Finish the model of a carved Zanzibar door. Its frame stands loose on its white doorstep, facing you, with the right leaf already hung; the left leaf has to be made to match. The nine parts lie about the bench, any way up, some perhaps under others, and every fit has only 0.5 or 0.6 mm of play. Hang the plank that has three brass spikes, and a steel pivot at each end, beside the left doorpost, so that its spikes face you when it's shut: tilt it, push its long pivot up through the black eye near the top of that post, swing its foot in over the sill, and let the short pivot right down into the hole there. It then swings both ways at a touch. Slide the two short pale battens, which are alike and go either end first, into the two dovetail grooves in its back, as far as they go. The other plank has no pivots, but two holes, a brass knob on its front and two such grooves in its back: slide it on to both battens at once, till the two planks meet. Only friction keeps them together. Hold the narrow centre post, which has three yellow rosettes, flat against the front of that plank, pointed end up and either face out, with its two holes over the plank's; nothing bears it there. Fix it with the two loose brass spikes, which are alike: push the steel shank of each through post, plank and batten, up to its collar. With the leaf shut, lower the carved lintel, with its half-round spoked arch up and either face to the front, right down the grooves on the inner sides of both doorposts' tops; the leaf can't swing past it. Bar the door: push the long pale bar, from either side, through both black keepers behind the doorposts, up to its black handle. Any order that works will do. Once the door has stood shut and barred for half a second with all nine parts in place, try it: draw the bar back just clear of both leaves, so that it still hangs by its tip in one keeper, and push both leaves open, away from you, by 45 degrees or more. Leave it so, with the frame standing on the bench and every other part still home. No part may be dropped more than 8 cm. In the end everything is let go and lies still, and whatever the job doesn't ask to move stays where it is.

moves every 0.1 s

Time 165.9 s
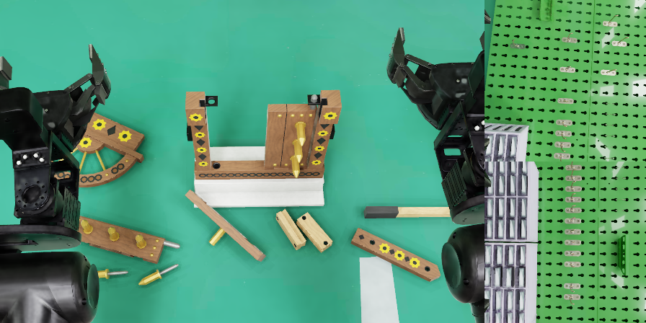C560 R563634383498493600600500502104e575654241 L440638376487487598599494512104e451656234

R500503495497499499500 L502502495497501501500
R500505489494499499500 L503505490493502501500
R500508480490497498500 L506506482489504502500e473500483
R500511474487496497500e535499488 L508508476486505503500e464498481
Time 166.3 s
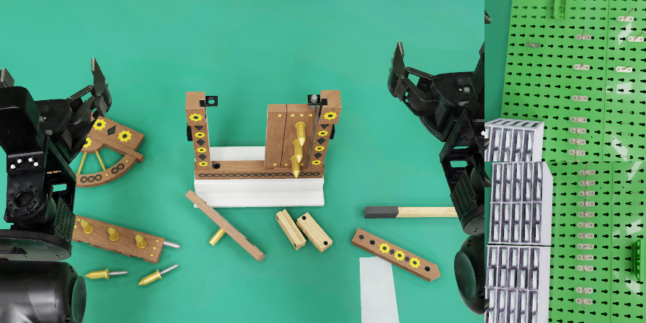C560 R562637377495505600600499505104e578654239 L441641372490500600599496510104e446656231

R502512470485496497500e542496489 L510508472484506505500
R502513468484495494500 L512510470483507504500
R500512467484495495500 L510508470484507504500e473494492
R502511467485496496500 L508508470484506504500e473492498
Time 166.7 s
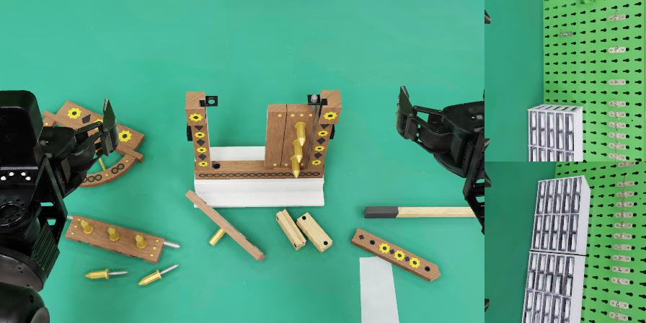C560 R562643366490526596599495512104e589653236 L446646361499522598600501501104e436655226

R502511467485495497500e517494501 L507508471483507505500
R502511468484495497500e517493506 L508507471483507504500
R506510469484495495500 L507504473484507503500
R504508470485495496500 L508505473485508503500
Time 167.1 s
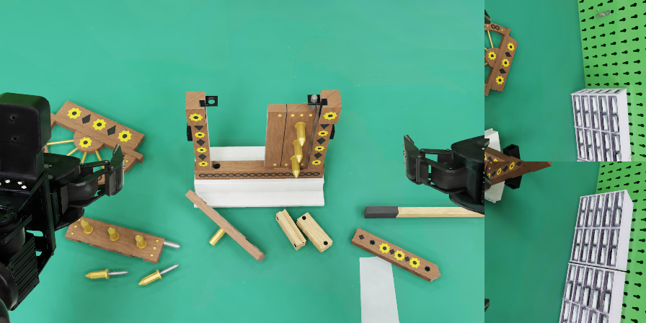C560 R563651350484553584597494522104e595650238 L450652347508551586599505487104e430652230

R503508470485495497500 L507505473485508503500
R501508471485495497500 L507506473484508503500
R508509475486496496500 L507504476485507502500e457473520
R510512475485496496500e543473509 L499508476485506504500e450467517
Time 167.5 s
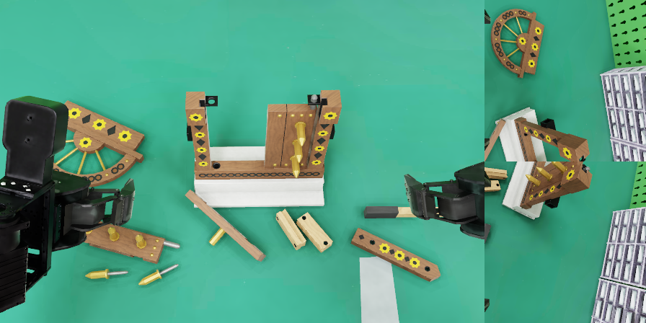C560 R561654338479568570595497531104e603645243 L455655337516566574597504476104e423647236

R509511478487496497500e534477507 L498508477485506503500e458470514
R508509484490497497500 L499508480487505503500e468474512
R504507488493498497500 L498507486490504503500
R502505490495498498500e521483500 L501506490493504501500
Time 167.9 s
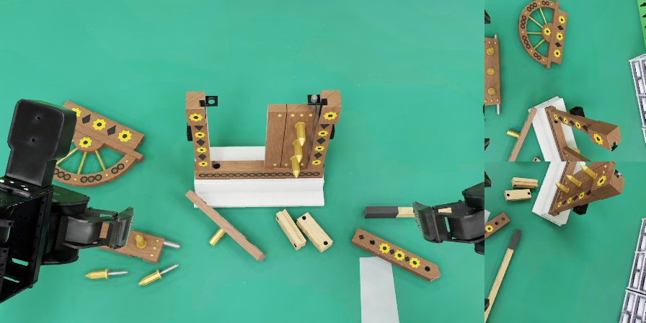C560 R563658331479578559593499535104e611639246 L456658329519577561595502468104e411638240

R502504491495498499500e526480498 L501504493495503501500
R504504492496498498500 L502503493496502501500e477479500
R502503496 L501502496e475478498
R501502496498499499500e516485499 L500504494497502502500
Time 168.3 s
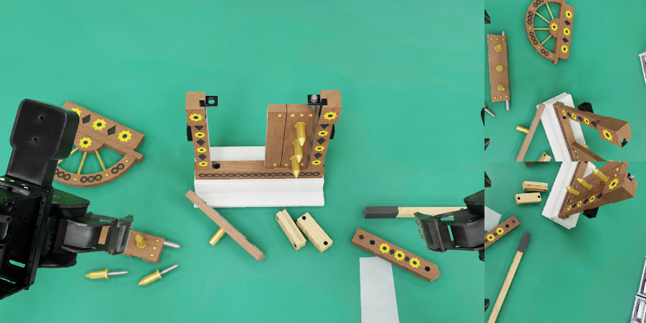C560 R563659329478580555593499537104e617634245 L456659328520580557594501467104e405632240

R501503494497499499500e521480499 L503504493496502501500
R503503493496499498500 L502503494496502501500e485482502
R500502494497499499500 L501502496497502500500e483479501
Re509490499 L499501497
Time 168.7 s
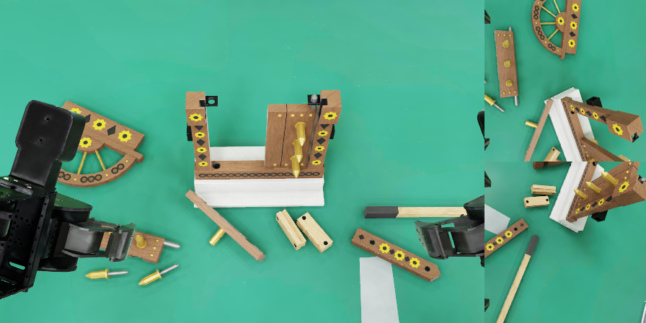C560 R563660326478583551592500539104e623628246 L457660325521583552593499464104e400626241

Re508491499
R502500500
hold
hold
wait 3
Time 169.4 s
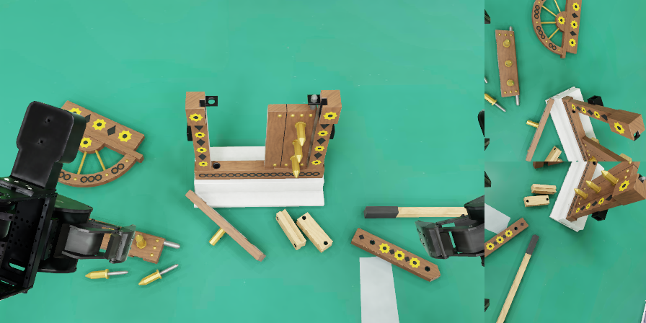C560 R563660326479583551592500539104e625626245 L457660325521583552593499463104e400626241

R501501499502498501500 L499508503500499501460
R501501499504495501500 L497516506499498501460
R502503496506493500500e515491482 L496527509498498500460e499499499
R502504495508492500500e521486477 L494533511498497501460e498498499
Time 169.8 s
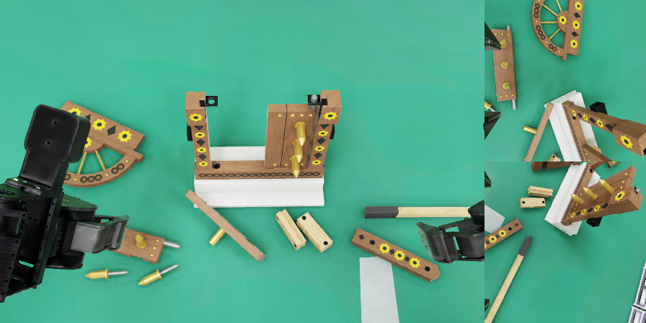C560 R563660327473578556589498546104e628625241 L456667328519583552594500466058e401627241

R503504494505494499500 L494525506498498502463
R502505493505494500500 L497525507498498501475
R502504496508493500500 L495530512498497500489
R502506493507493500500 L495533510497497500500e504503504
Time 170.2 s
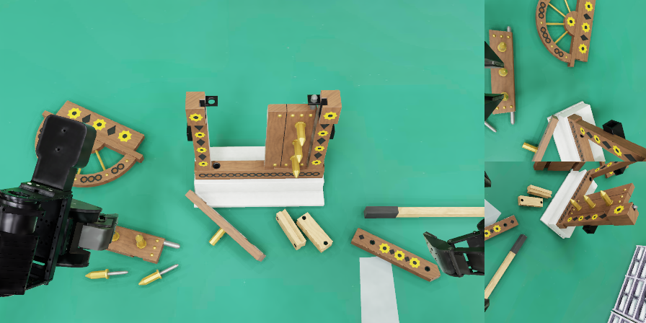C560 R564660326467572562584492554104e633621233 L454678332517585550595500469027e402628241

R501507492506493500500 L495527508498497501500e503501504
R503506493506494500500 L495522507
R502506493504495500500 L497518506499499500500
R502506494503496499500 L498514504499499500500
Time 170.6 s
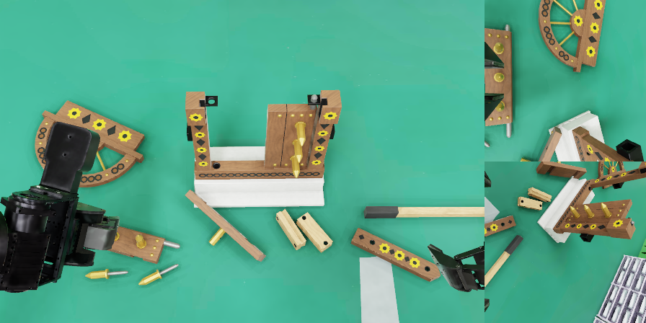C560 R565661325462566565579487560104e638616226 L452686335515586549596500471027e403629243

R501504496503497499500 L498511504499499501500
R501504497503497500500 L498509503
R501504497503497500500 L498508503499499500500
R502504496503497500500 L498508503
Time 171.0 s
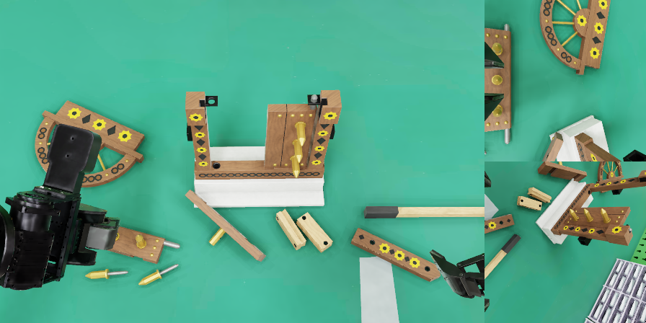C560 R565662324459562567576484562104e639614223 L452690336514586549596500472027e404630243

R502504496504497500500 L498508503
R502504497503498500500 L498507503500499501500
R501505496502497500500 L499504502
R502503498504497499500
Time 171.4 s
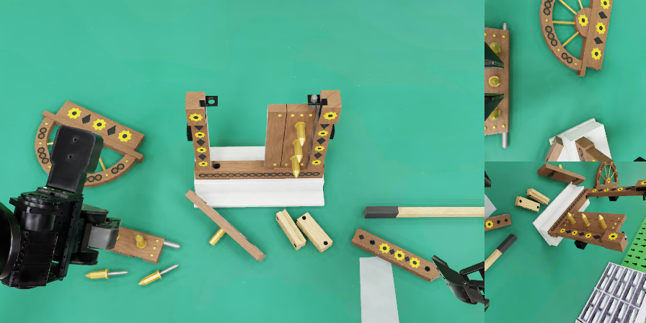C560 R565662324456558569574480565104e641611220 L452691337514586549596500472027e405630244

R503504498
R501504497
hold
hold
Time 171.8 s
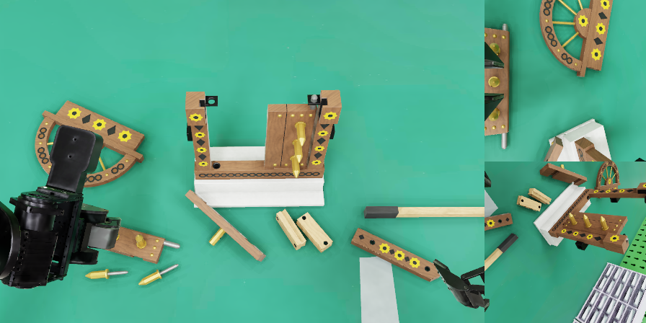C560 R565663323456558569573478565104e641610219 L451692337513586549596500473027e405630244

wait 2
L500504500
L500507500
L502512499
L502515500
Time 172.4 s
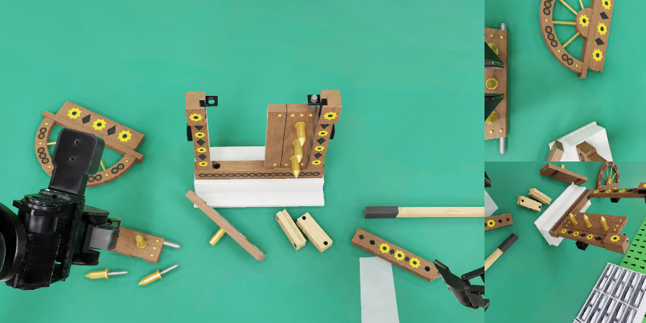C560 R565663323456558569573479565104e641610219 L451695338513586549596501473027e406631244

L503516499
L502516500499500499500
L502514499
L501511499
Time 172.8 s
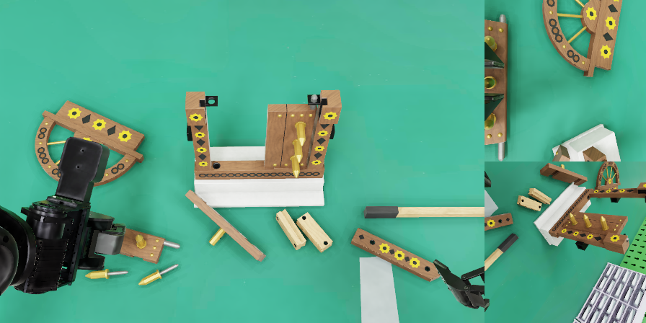C560 R566663323456558569573478565104e641610219 L452700338513586549596500473027e407632244

L501508499
L501506499
L501504499499500500474
L501502499499500500474
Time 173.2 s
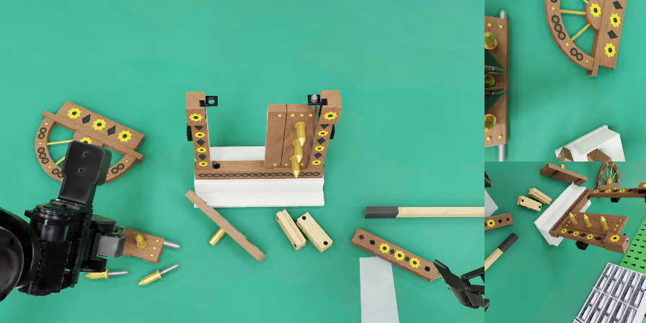C560 R566663323456558569573478565104e641610219 L452702338513587548596500473014e408633244

L500500500500500500484
L500500500500500500490
L500500500500500500490
L500500500500500500490
L500495500
L500491500
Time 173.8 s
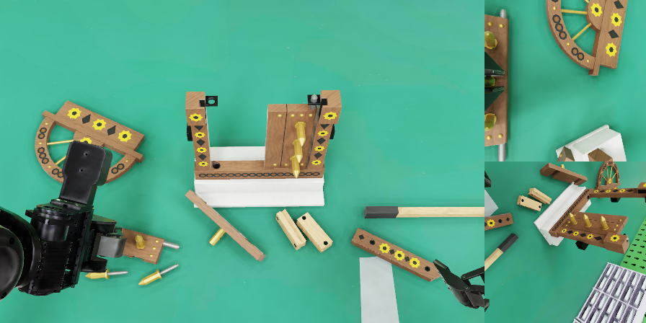C560 R566663323456558569573478565104e641610219 L452702337513587547596500473011e408633244

L500480501
L500471503
L500472504
L500478504
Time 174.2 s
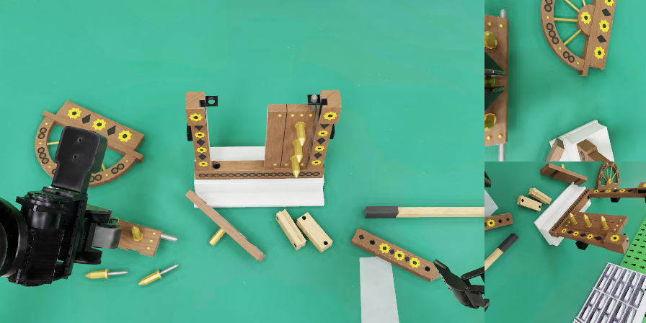C560 R566663323456558569573478565104e641610219 L452693337513587547596500473011e407631245

L500488502
L500494502
L500497501
L501497501
L500497501
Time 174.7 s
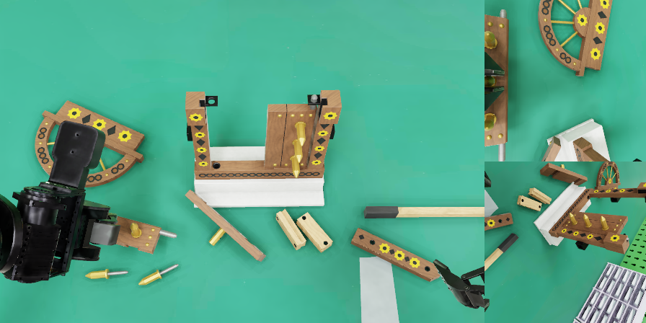C560 R566663323456558569573478565104e641610219 L452691338513587548596500473011e406631245

L500498501
hold
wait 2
L505498500501497498490
L508497501503494496490
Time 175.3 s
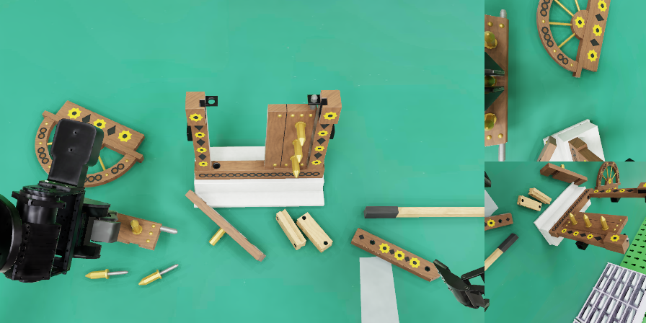C560 R566663323456558569573478565104e641610219 L453690339513586550597499476011e407632244

L515496500504491493490
L518495499505488492490
L522493499506486490490
L524494499506486489490
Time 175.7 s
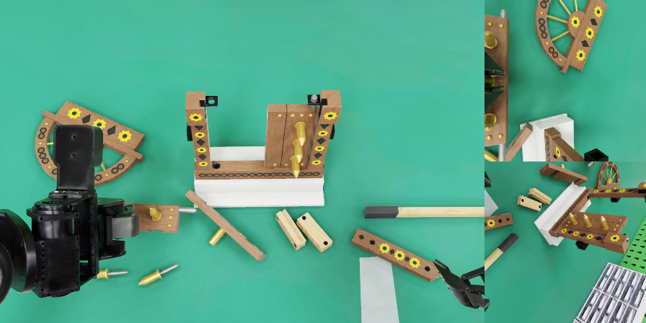C560 R566663323456558569573478565104e641610219 L460686340513579560599489493011e411638238

L524494499506486488490
L524494498506486488490
L523493498506487488490
L524493498506487487490
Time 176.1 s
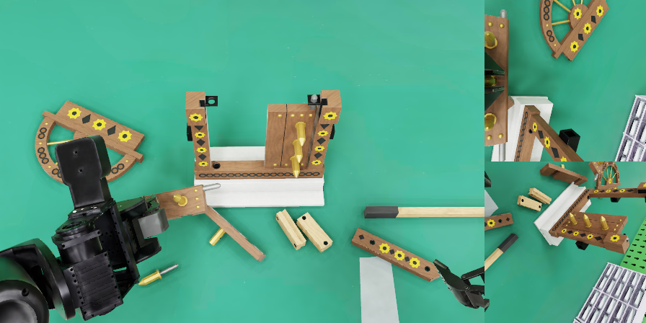C560 R566663323456558569573478565104e641610219 L469682341513570570595471511011e419646230

L523493499506487487490
L524494499506488486490
L524494499506488486490
L525494498506489486490
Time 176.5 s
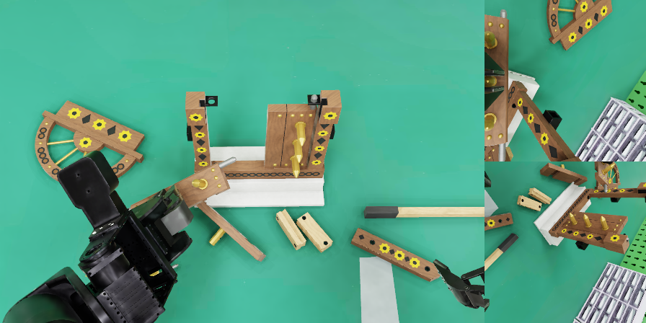C560 R566663323456558569573478565104e641610219 L478678342512560579584452524011e430653223

L527494498506490485490
L526494498506490485490
L526494498506490484490
L526495498506491484490e521505490
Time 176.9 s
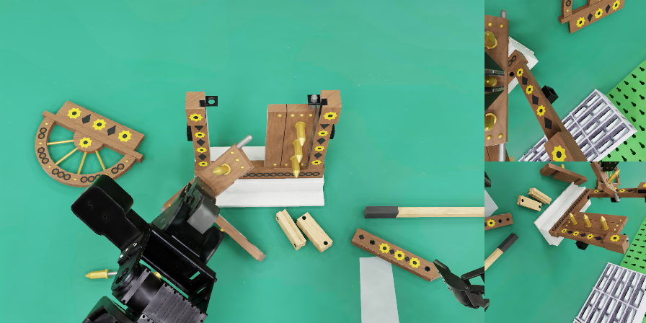C560 R566663323456558569573478565104e641610219 L487674343511548587567432529011e443657216

L526495498506492484490e516503494
L527495498506493485490
L526495498506493484490
L525496499506493483490e521502497
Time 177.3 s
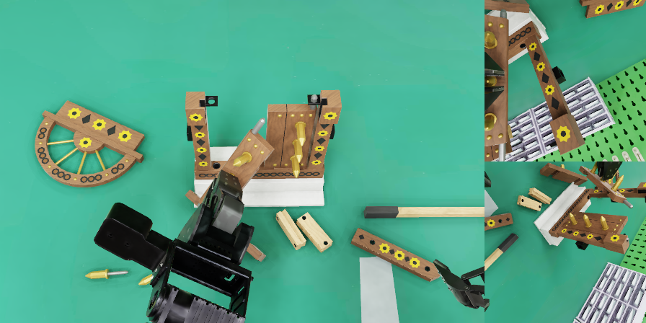C560 R566663323456558569573478565104e641610219 L496670344510535593545415527011e452658214

L516501499506493484490e511501499
L511503499507495484490
L500509499506495484490
L491515499506495484490e499500496
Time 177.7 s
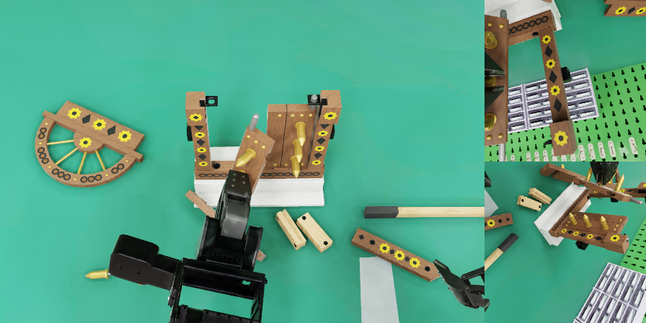C560 R566663323456558569573478565104e641610219 L498670344509522597520404520011e457658212

L484516501506495485490e491500501
L487515503505497487490
L491510508504498490490
L491508511502498494490
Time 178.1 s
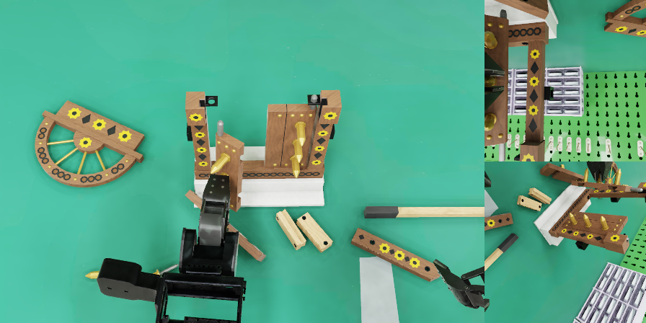C560 R566663323456558569573478565104e641610219 L493675346508513599502401513011e455658213

L495504508501499497490e486500516
L498501508e481499519
L503499508
L503498508
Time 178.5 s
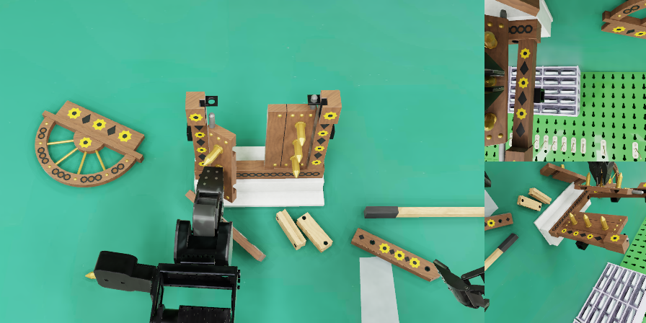C560 R566663323456558569573478565104e641610219 L491676350507512599500401512011e450658219

L501500507
L501501505e488498514
L500501505e485497516
L501499506
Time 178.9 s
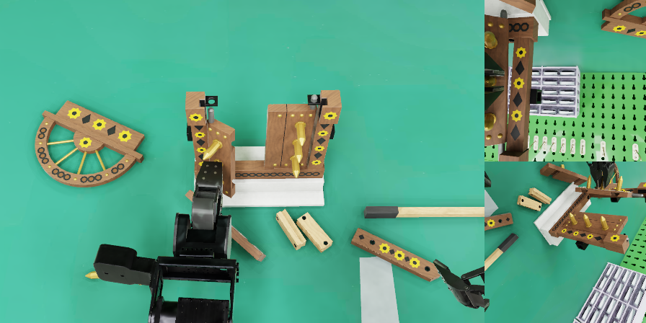C560 R566663323456558569573478565104e641610219 L490676352507513599500401513011e447657223

L501499505
L501500502
Le496499504
Le496499504
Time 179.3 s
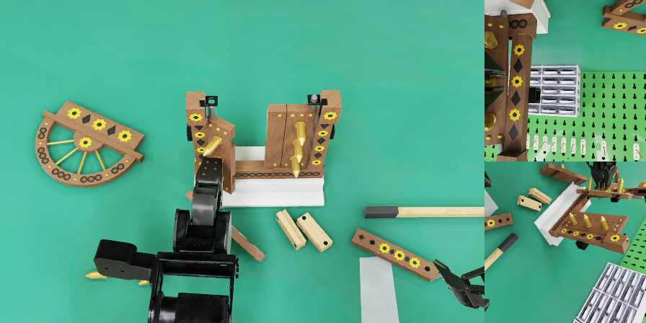C560 R566663323456558569573478565104e641610219 L490676353507512599500401513011e446657225

hold
hold
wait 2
L501500499500500499490
L501499499
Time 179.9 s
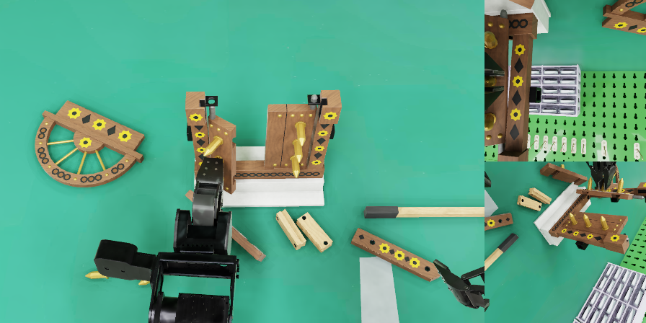C560 R566663323456558569573478565104e641610219 L491676353507512599500401512011e446657225

L501498499e491498506
L501497499500501499490e489497508
L502494500
L501492501
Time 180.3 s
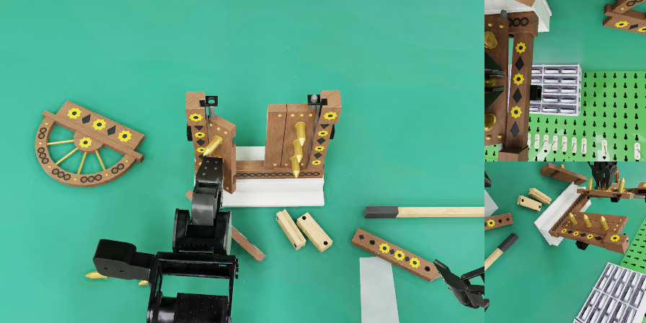C560 R566663323456558569573478565104e641610219 L491675353508512599499401513011e443656227

L501492501
L500490501
L501490501
L501490502e493497508
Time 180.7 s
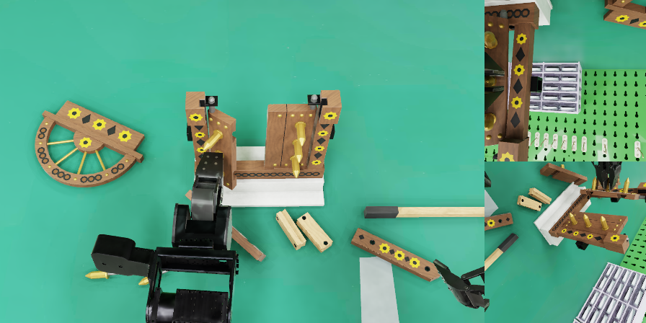C560 R566663323456558569573478565104e641610219 L491672353508513599499401513011e442656227

L501490502e492497509
L501491501
L501493501
L501497500
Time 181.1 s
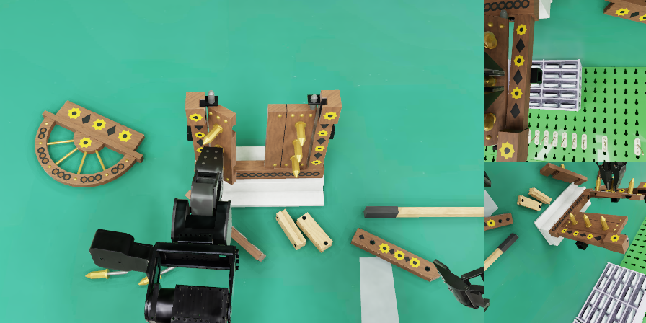C560 R566663323456558569573478565104e641610219 L491669353508512599499401513011e440655229

L500498500
L500498500
hold
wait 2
L500500501501500499490
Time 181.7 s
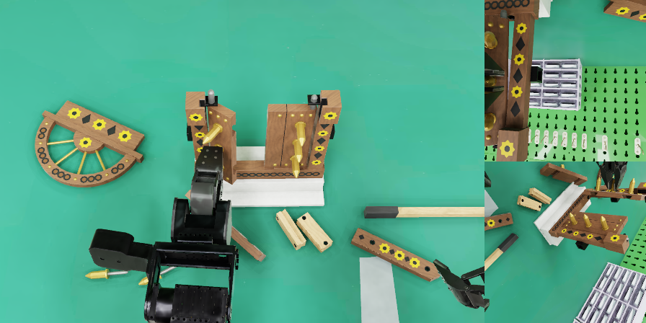C560 R566663323456558569573478565104e641610219 L491669354508512599499401512011e440655229

L500500501502500499490
L500501502503500500490
L500501502504500500490
L500502503504500500490
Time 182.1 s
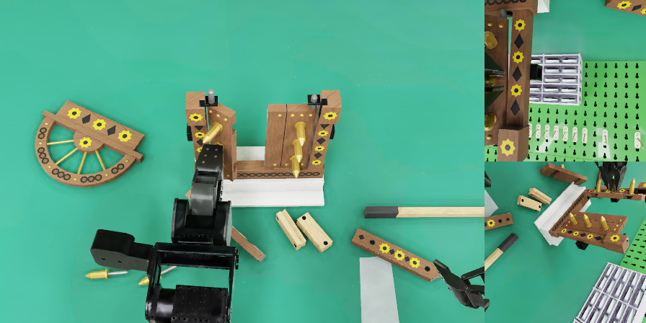C560 R566663323456558569573478565104e641610219 L491669354508507599499400508011e441655230

L500502503504499500490
L500502503504499499490e499499507
L500502503504500499490e498498508
L500501503503500501490
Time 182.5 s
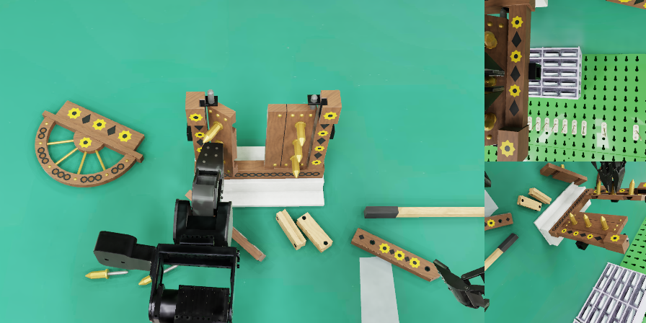C560 R566663323456558569573478565104e641610219 L491669355508502600498400502011e441655231

L500501502502500500490
hold
hold
hold
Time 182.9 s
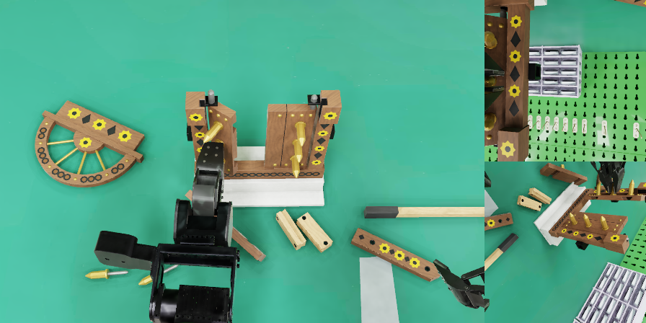C560 R566663323456558569573478565104e641610219 L491669356508501600499400501011e441655232

hold
hold
hold
hold
L499501500501500501490
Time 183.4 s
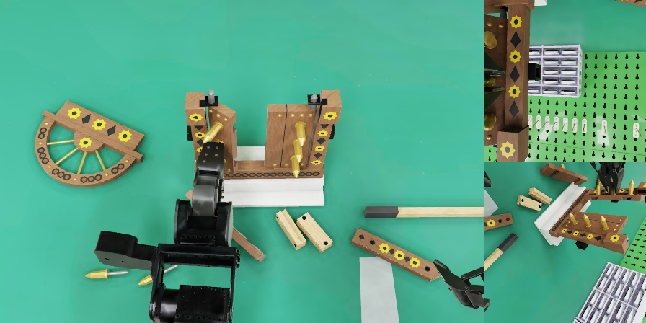C560 R566663323456558569573478565104e641610219 L491669356508500600498400501011e441655232

hold
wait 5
L500501500
L500502500
L500503500
